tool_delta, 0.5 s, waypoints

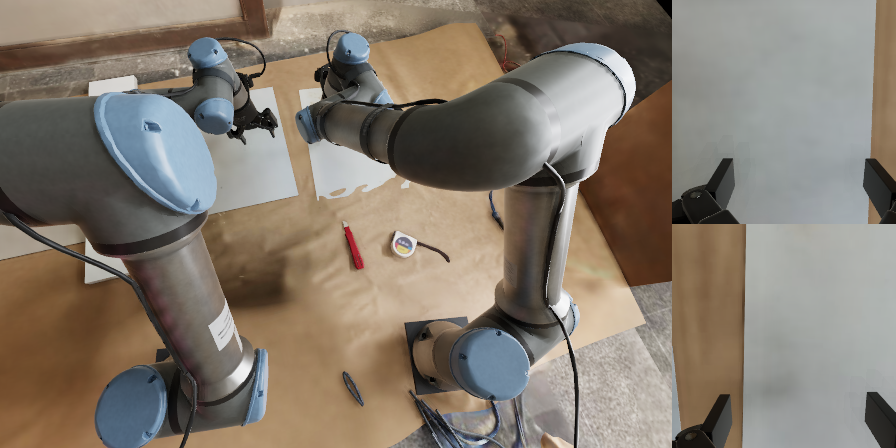R -7 758 599, -21 98 5, 96 19 23, 87. L -210 761 563, 16 99 4, 97 -17 19, 87. Camera 807, 4 94 35, 100 -4 0

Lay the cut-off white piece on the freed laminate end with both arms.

R497674473488491505501 L501650534509499501499
